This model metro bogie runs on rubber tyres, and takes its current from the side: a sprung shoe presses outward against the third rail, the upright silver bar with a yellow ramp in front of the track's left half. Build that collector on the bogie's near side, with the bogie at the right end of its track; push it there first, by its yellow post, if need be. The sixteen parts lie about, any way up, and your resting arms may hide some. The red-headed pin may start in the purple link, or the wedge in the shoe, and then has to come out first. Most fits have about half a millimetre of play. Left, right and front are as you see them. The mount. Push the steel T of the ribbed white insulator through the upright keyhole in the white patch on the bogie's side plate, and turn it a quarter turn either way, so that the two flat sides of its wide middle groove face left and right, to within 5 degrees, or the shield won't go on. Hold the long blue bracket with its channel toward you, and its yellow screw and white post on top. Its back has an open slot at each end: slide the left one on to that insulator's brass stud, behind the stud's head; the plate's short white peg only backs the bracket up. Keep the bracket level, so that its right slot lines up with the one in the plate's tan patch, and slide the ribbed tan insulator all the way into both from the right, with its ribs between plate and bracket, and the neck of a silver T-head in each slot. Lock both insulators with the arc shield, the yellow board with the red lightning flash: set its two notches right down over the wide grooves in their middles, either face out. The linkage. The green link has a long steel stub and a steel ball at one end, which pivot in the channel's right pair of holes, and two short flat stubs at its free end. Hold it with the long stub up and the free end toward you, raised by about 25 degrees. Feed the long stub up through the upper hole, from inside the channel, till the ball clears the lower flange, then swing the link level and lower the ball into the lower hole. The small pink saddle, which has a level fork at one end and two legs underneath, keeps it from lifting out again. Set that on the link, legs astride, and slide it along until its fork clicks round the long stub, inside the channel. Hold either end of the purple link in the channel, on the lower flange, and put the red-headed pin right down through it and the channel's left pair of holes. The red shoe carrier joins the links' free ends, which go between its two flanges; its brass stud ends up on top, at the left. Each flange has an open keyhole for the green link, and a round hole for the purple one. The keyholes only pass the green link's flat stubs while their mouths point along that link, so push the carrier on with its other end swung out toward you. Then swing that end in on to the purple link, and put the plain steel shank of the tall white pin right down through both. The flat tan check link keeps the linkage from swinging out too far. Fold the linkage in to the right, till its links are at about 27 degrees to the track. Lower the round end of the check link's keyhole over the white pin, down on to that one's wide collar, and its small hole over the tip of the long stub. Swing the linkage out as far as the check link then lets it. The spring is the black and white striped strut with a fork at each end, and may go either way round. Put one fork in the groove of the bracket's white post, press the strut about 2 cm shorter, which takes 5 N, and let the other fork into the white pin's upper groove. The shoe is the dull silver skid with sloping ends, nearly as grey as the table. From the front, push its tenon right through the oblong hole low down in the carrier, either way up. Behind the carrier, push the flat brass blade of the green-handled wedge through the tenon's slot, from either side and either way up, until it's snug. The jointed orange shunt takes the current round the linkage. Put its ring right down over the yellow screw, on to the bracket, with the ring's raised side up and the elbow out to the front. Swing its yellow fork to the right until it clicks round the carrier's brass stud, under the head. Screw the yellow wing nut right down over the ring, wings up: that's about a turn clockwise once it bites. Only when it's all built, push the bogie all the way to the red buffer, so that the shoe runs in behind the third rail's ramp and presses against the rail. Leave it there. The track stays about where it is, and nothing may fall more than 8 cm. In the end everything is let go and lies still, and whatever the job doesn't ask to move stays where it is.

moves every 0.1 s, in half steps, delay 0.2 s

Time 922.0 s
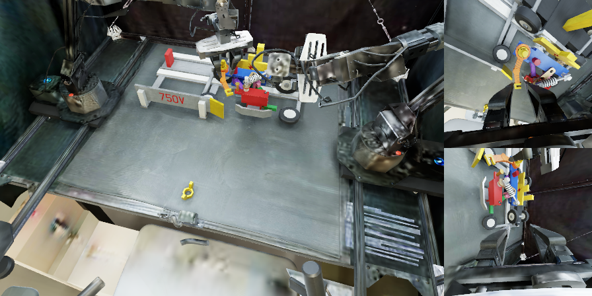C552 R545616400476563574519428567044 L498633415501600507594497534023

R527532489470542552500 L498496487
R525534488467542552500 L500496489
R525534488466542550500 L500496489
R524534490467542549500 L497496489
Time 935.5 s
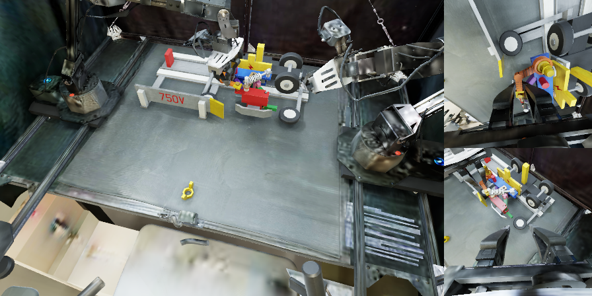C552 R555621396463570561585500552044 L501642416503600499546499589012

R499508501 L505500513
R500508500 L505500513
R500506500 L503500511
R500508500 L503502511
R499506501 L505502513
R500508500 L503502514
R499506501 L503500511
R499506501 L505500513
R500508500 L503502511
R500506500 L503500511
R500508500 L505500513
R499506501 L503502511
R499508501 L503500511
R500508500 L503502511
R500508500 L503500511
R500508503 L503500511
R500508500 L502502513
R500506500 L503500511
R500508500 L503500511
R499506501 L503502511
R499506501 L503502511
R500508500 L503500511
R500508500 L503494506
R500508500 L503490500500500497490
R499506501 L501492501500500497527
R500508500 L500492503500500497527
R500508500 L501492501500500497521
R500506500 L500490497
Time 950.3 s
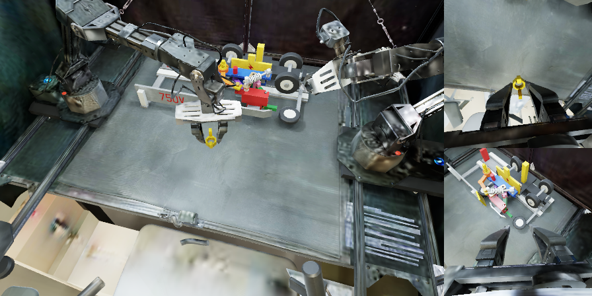C552 R555622396464571561585499552044 L492635365501600502598498520027

L534418610497442494490
L528428612497442494490
L521450617498440496490
L514464618497440497490
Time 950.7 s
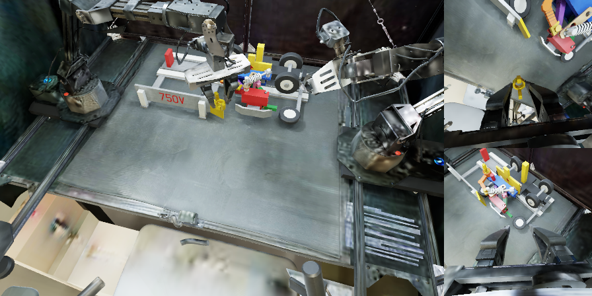C552 R555622396464571561586499552044 L496624382501600502587498549027

L513478620498438496490
L510492620499436499490
L504500620497436497490
L497504622498436496490
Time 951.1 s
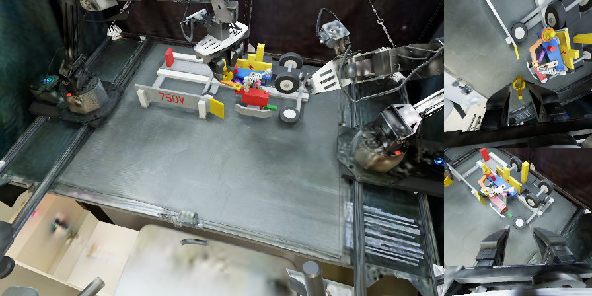C552 R555622396464571561586499552044 L499621404501600503561497579027

L492508616498440496490
L487510606500444497490
L488516577499458499490
L491518553499472499490
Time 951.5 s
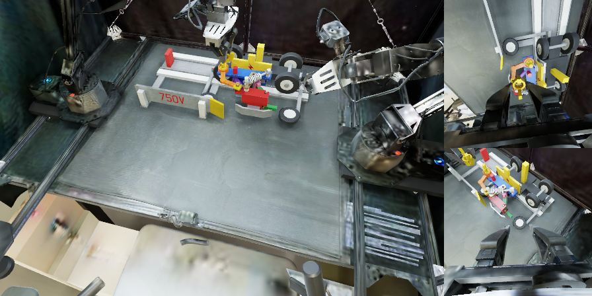C552 R555622396464571561586499552044 L498623425501600503527497596027

L496522527499486499490
L499524507
L501520499
L504516496499498501490
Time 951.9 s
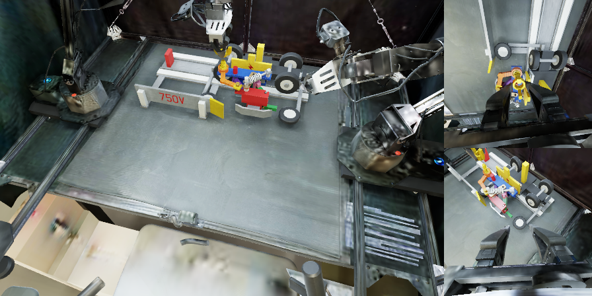C552 R555622396464571561586499552044 L496628432501600503515497599027

L503508494
L503504497
L503504497
L504504498
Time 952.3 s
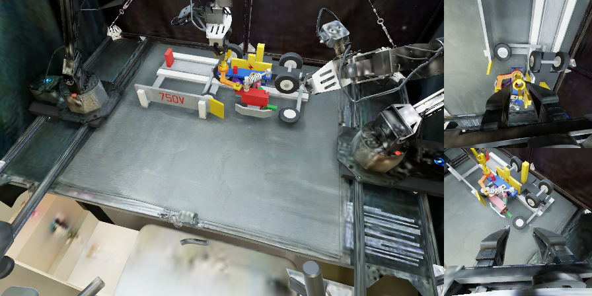C552 R555622396464571561586499552044 L496629432501600503514497599027

L504504496
L504502496
L506504497
L506504497
L506504497
L506504497
L506502494
L506502497
L504500498
L503500497
L510502493500502497490
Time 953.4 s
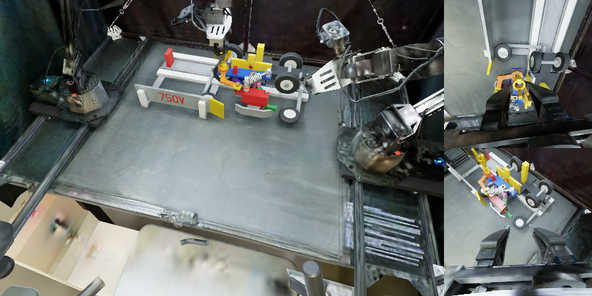C552 R555622396464571561586499552044 L496630432500600503514497599027

L512504490
L514506486
L511504486
L508502488
L503502497
L499500504500500500490
